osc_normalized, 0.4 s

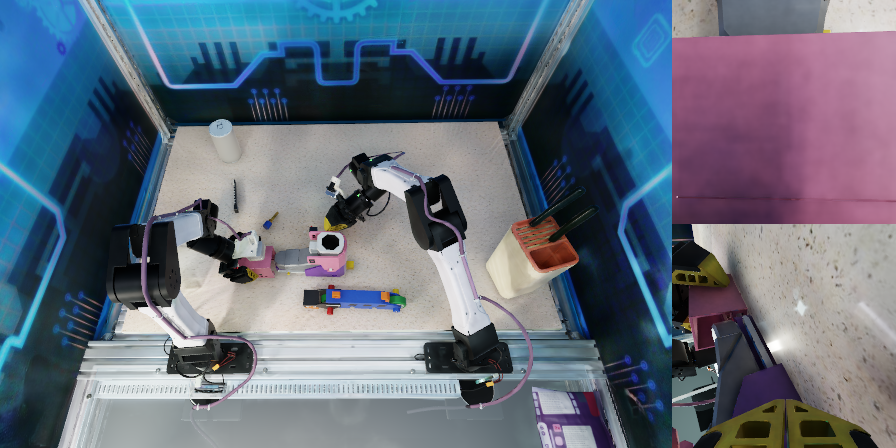R 340 26 44, -42 76 -50, 21 -46 -86, 0. L 241 222 21, -2 -61 -79, -100 2 1, 64. Camera -164 -8 951, 49 1 -87, 0 -100 -2

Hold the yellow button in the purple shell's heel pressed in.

[0.000, 0.000, 0.000, 0.000, 0.000, 0.000, 1.00, 0.003, 0.001, 0.003, 0.000, 0.000, 0.002, -0.09]
